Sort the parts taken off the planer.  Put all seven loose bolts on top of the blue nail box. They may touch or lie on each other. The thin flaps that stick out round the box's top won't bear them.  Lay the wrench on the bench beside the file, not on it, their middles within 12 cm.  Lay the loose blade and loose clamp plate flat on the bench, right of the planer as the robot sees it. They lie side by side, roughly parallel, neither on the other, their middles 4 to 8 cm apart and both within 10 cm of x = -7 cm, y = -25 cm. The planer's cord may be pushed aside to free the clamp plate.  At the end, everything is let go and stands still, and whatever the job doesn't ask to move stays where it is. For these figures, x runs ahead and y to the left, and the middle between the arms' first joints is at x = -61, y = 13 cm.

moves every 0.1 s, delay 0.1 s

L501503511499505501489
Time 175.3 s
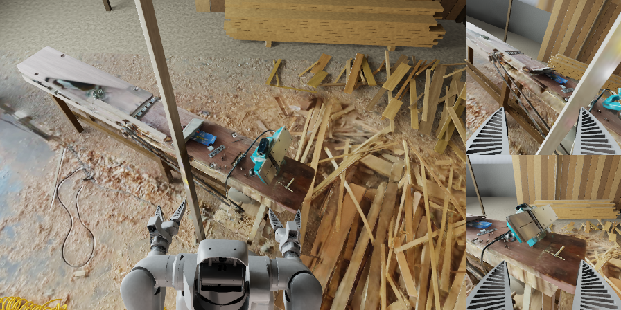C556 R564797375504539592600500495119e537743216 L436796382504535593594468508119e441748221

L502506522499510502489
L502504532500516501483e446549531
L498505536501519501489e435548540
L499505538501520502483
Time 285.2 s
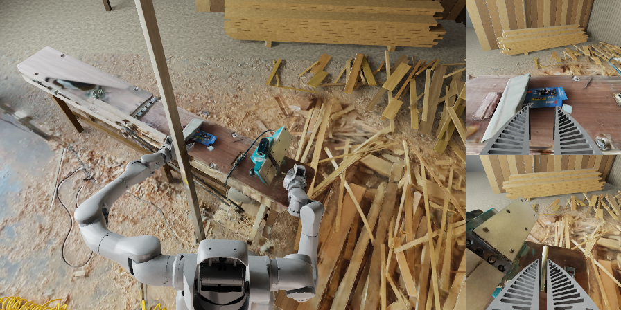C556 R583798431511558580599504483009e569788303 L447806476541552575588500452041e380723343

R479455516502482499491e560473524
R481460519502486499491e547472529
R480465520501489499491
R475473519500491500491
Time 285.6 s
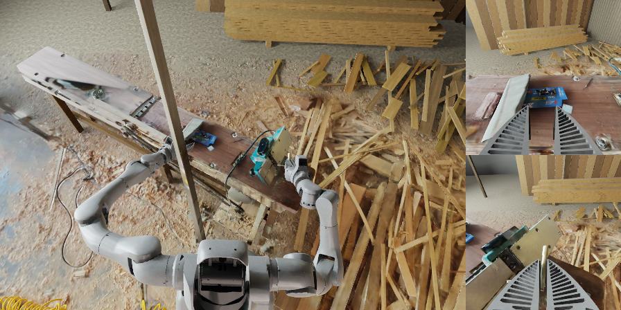C556 R572784437492558581600505506009e588780311 L447806476541552575588500452041e380723343

R477476519500493499491e523475526
R475481518500493499491e524474521
R480482519500495499491
R474486519499496499491
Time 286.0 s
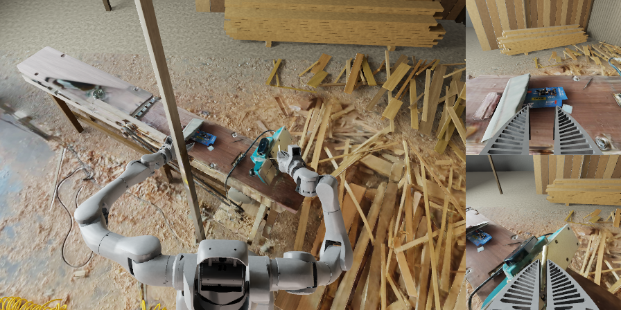C556 R561778443484559579598504517009e595771321 L447806476541552575588500452041e380723343

R472488521499497499491e508478525
R472490522500497500491e509478521
R477491522
R475496521500500499491
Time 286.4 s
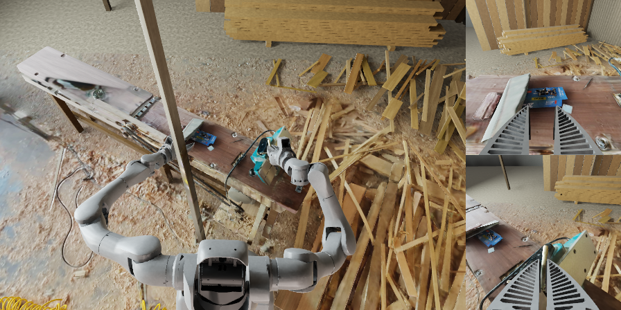C556 R550777450481561577598504521009e596765330 L447806476541552575588500452041e380723343

R471500521e492488522
R470501521500499500491e495487520
R476501522501501499491
R474504521500501499491
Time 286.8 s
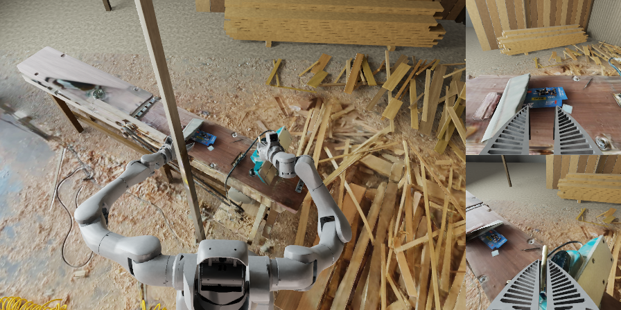C556 R539780458482563575598502522009e592762337 L447806476541552575588500452041e380723343

R470508519e485493519
R472510519500501499491e487492517
R476508521
R475510520500501499491
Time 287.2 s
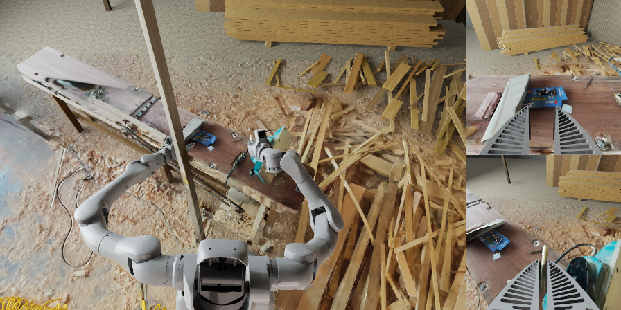C556 R529786465484564575598501521009e585761344 L447806476541552575588500452041e380723343

R472514517
R472516517499500500491
R473518516
R474518516499500500491
